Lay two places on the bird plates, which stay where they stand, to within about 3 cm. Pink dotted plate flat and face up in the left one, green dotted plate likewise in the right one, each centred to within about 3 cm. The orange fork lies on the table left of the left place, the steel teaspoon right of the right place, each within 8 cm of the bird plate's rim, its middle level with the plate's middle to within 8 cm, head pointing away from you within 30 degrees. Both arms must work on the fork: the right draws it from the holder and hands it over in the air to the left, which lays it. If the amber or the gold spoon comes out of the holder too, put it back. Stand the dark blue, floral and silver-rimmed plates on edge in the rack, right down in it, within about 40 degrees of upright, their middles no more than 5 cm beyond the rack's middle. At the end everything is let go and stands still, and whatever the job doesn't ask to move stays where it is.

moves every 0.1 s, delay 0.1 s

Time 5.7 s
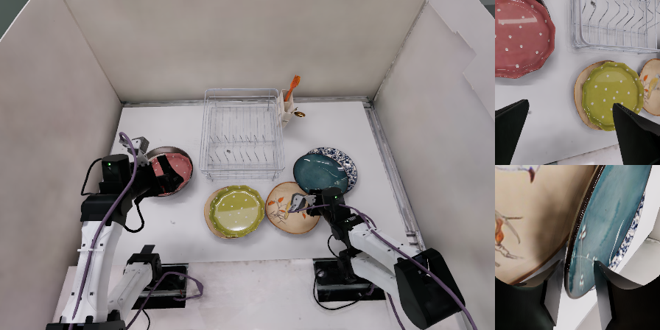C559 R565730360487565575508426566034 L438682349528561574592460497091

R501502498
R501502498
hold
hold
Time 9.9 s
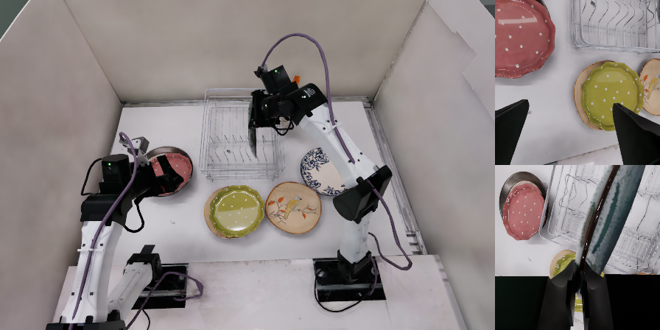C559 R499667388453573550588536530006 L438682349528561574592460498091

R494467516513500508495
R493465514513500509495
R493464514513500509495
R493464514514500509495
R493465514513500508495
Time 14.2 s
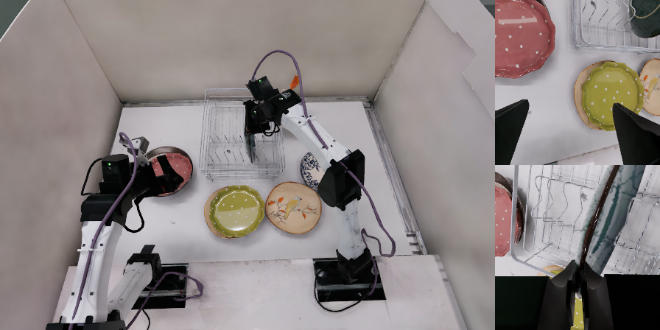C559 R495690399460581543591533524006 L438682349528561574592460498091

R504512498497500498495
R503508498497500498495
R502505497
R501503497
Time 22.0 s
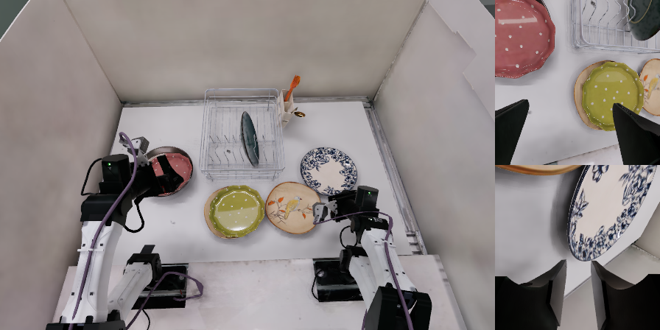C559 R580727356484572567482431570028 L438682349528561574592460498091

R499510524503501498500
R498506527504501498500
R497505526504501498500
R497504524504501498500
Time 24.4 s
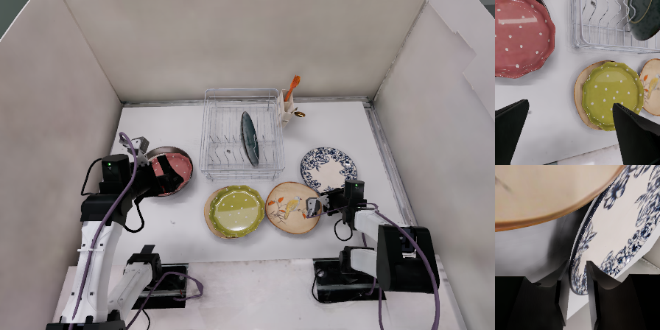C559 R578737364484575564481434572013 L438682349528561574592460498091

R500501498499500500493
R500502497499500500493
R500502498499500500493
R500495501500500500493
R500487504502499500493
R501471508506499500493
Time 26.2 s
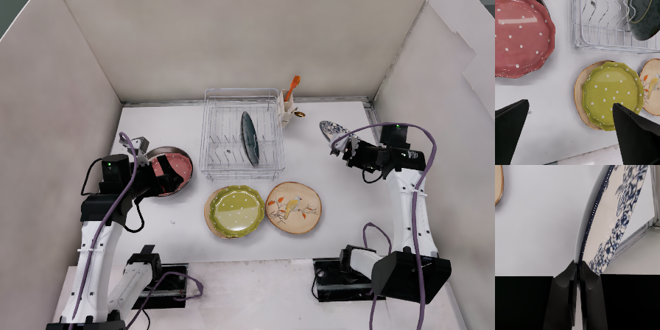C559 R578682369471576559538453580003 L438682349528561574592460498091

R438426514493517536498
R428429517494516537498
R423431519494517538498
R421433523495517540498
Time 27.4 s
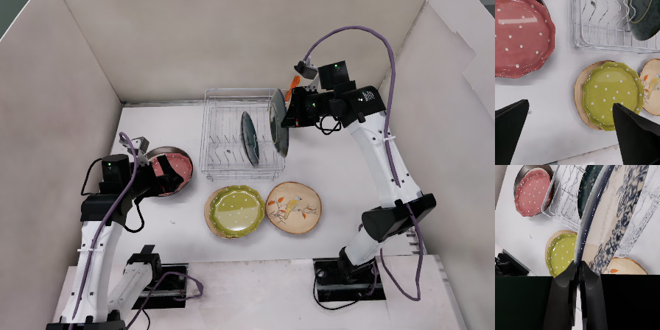C559 R519654379439564547579544543003 L438682349528561574592460498091

R485495538507503507498
R491491533510502505498
R492485529512500506498
R493474524515500507498
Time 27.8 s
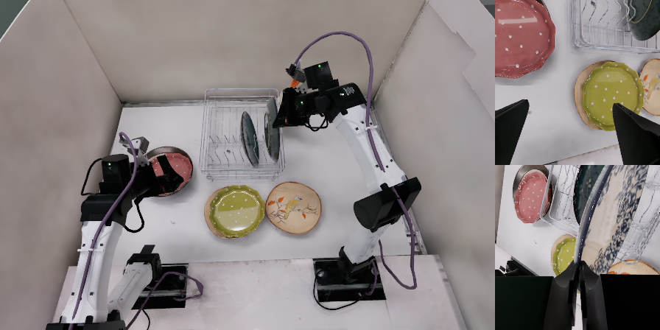C559 R516663385441569543581549533003 L438682349528561574592460498091

R493468521517499507498
R493466519517499507498
R493467518516499507498
R493467518516499507498
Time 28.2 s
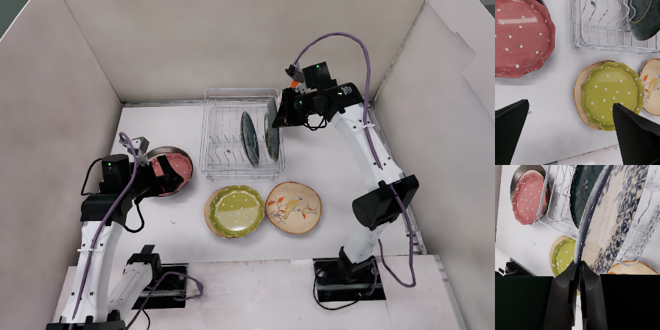C559 R516664386441569543581549533003 L438682349528561574592460498091

R493467518516499507498
R493467518516499507498
R494470516515499507498
R494475513513498506498
R495481508509498504498
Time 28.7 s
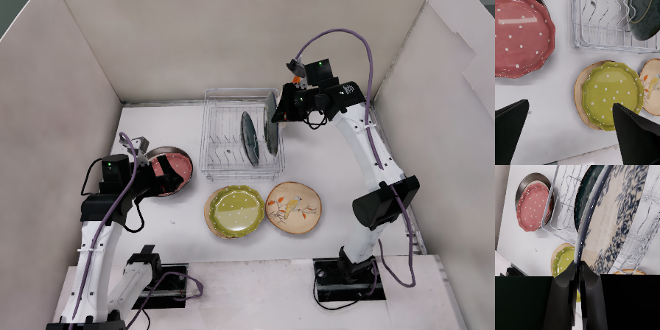C559 R515660389440564548580548536003 L438682349528561574592460498091

R495485504507498504498
R496488500505498503498
R497492499503498502498
R499495497
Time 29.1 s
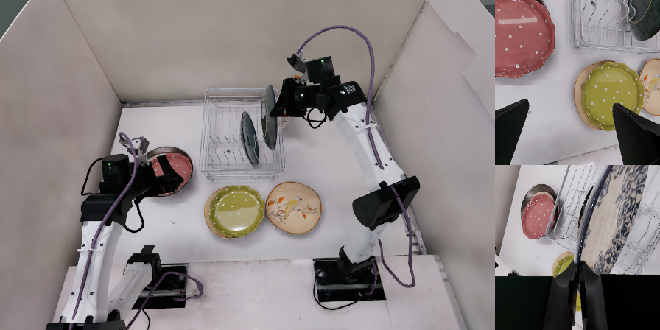C559 R514657392437559551578549539003 L438682349528561574592460498091

R501498496
R501498497
R502499497
R501500498
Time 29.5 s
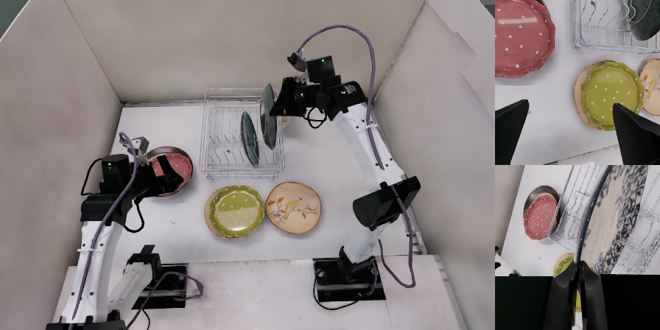C559 R514656392436558551577549540003 L438682349528561574592460498091

R501501498
R501503499
R501503499
R501503499
R501503499
R501503499
R501503499
R500503499
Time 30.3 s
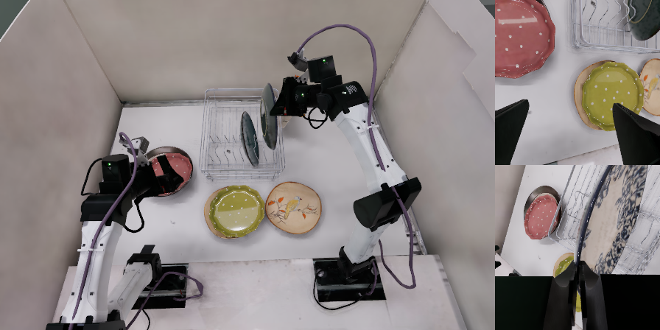C559 R514655391436558551577549541003 L438682349528561574592460498091

R500502500
R500502500
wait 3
R500502504500502500498
R500503507500503501498
R500508511499505501498
R500513516498508501498
R501520519497509501498
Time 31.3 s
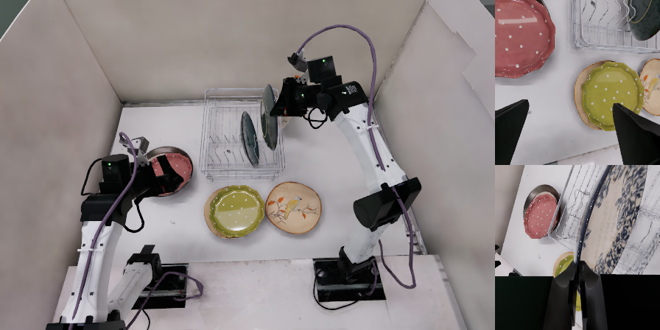C559 R514656391436558551577549540003 L438682349528561574592460498091

R502524521496509501498
R502531520494508499498
R503536519492507498498
R503542520491506497498
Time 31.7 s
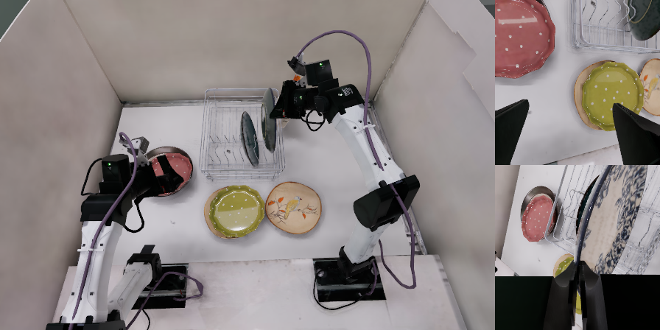C559 R514660393438560551579551535003 L438682349528561574592460498091

R503551521489505496498
R503557522487505495498
R503559521487505495498
R503554519488505495498
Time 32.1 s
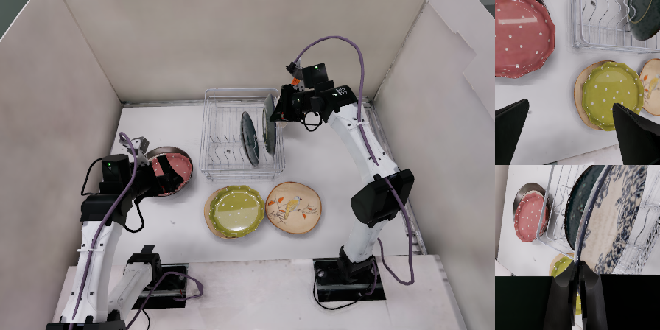C559 R515669396441565548580551530003 L438682349528561574592460498091

R503551516489505495498
R503544514490504496498
R502541513491504496498
R503537511491504497498
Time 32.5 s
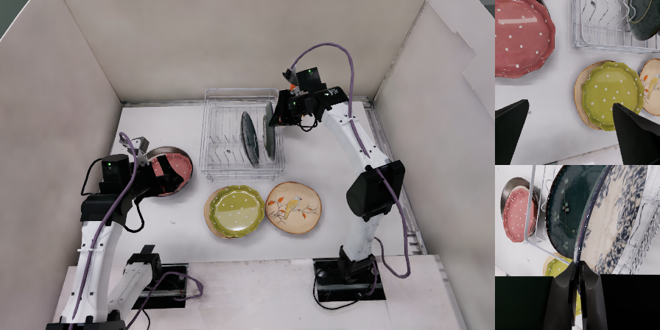C559 R515678398443569544582551526003 L438682349528561574592460498091

R503533510492504497498
R503528508493504497498
R503525507494504498498
R503523506495504498498
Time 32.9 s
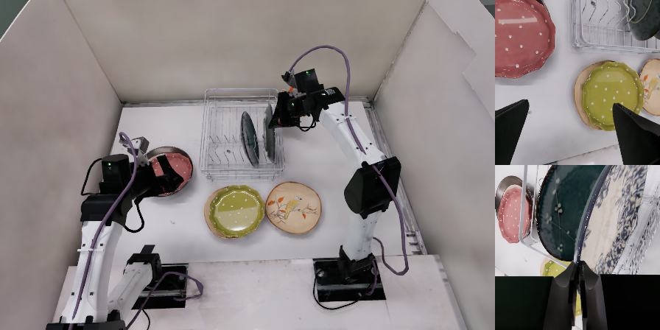C559 R515681399444571542583551525003 L438682349528561574592460498091

R503522506495504498498
R503522505494504498498
R503521505494504498498
R503521504494503498498
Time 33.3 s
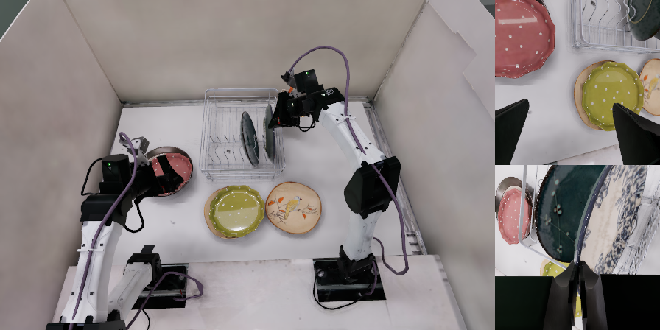C559 R515682400444571543583551524003 L438682349528561574592460498091

R503517503495502498498
R502510501497502499498
R501502499
R500497498
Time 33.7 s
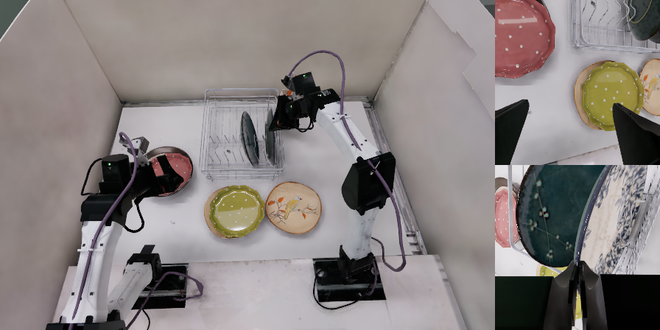C559 R516688401447574541585550519003 L438682349528561574592460498091

R499495498
R499495498
R499495498
R499495498
R499495498
R499495498
R499495498
R499495498
R500496498501499500526
R500496499501499500526
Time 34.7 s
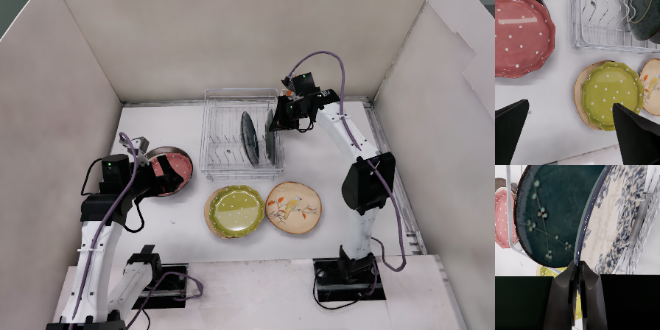C559 R516688401447574541585550518004 L438682349528561574592460498091

R501496498500499500522
R502505496497499499500
R501513496495500498500
R501515496495500497500
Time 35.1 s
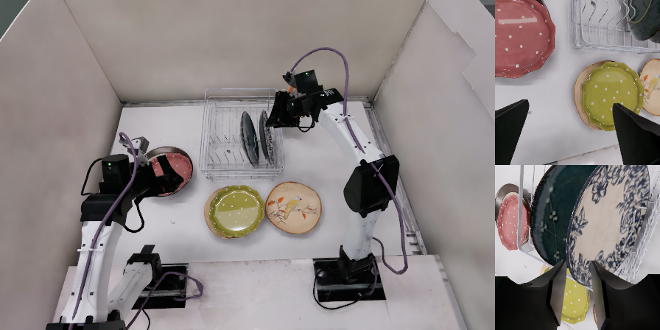C559 R515683402445571545583551521028 L438682349528561574592460498091

R501514496495500497500
R500511499495501498500
R497508501497502498500
R491505501497501498500
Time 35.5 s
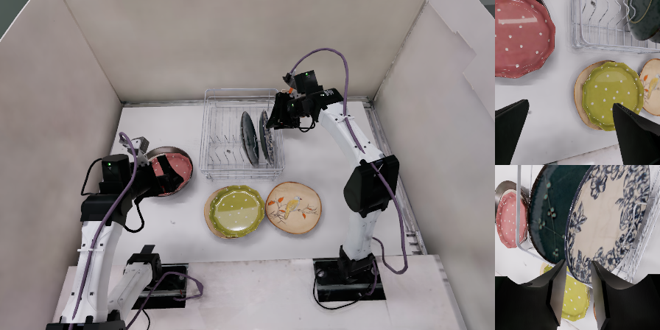C559 R516684401446572543584551520028 L438682349528561574592460498091

R485502498497500498500
R492495491497500498500
R503491485496501498500
R512489481497505501500
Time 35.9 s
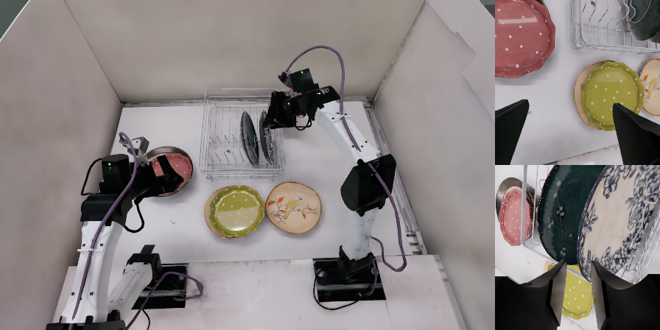C559 R512683399445573541583551521028 L438682349528561574592460498091

R514482478500508504500
R509492465499512507500
R503505455498514510500
R496522449496515511500
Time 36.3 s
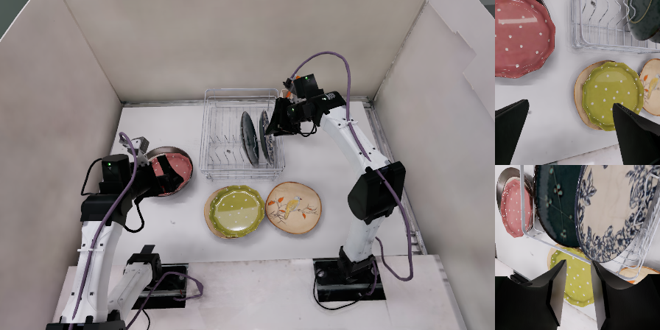C559 R516682390445574540583554514028 L438682349528561574592460498091

R492532448494516511500
R488534450494516511500
R489533452494517511500
R490532453495518511500
